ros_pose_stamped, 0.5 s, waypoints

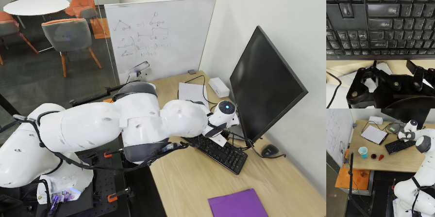R 764 55 20, 25 17 -95, -54 84 1, 88. Camera 265 -341 821, 24 62 -74, 95 -31 4
pose: {position: {x: 0.7638, y: 0.0550, z: 0.0204}, orientation: {x: -0.275, y: 0.949, z: 0.049, w: 0.147}}
gripper: {position: 0.0877}

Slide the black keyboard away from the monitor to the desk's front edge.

pose: {position: {x: 0.7779, y: 0.0559, z: 0.0108}, orientation: {x: -0.285, y: 0.945, z: 0.045, w: 0.156}}
gripper: {position: 0.0882}
